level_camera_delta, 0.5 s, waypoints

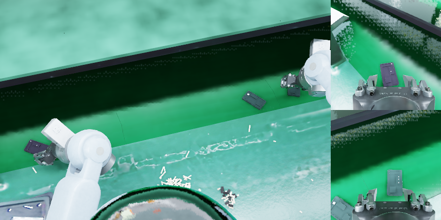R 400 993 686, 5 90 44, 99 1 -14, 57. L -351 992 478, -61 70 36, 50 -1 86, 58. Camera 1021, 0 85 52, 100 0 0

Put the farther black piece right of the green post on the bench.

R507507515497504499499 L500509511499494500499
